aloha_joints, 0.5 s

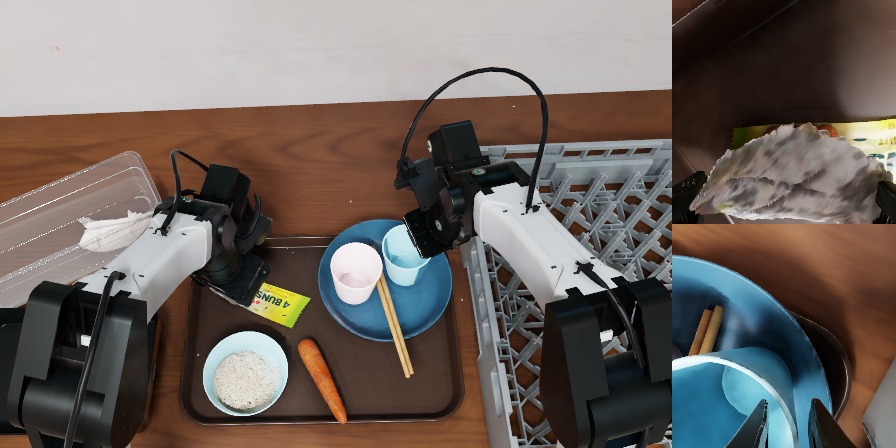R joints 13 111 84 -44 -8 -11, 424 -139 92, 28 20 -94, 41 -91 -7, 18. L joints -15 115 78 -45 -2 15, 393 157 34, 16 2 -99, -49 -87 -10, 69. Camera 2 -7 879, 50 0 -87, -4 -100 -2
[-0.266, 2.012, 1.370, -0.788, -0.043, 0.256, 0.76, 0.233, 1.936, 1.463, -0.767, -0.139, -0.191, 0.20]

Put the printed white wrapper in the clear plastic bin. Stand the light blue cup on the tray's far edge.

[-0.271, 2.012, 1.364, -0.786, -0.047, 0.253, 0.65, 0.234, 1.938, 1.443, -0.759, -0.139, -0.184, 0.00]
